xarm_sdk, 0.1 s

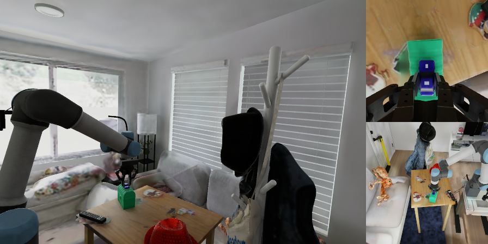R 512 242 125, 0 0 -100, -96 27 0, 24. Camera -48 -754 608, 71 70 -10, 71 -70 5
arm.set_servo_cartesian([511.7, 242.2, 124.9, 179.8, 0.0, -105.5])
arm.set_gripper_position(241)

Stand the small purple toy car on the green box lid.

arm.set_servo_cartesian([512.1, 241.5, 130.6, 179.8, 0.1, -105.4])
arm.set_gripper_position(460)
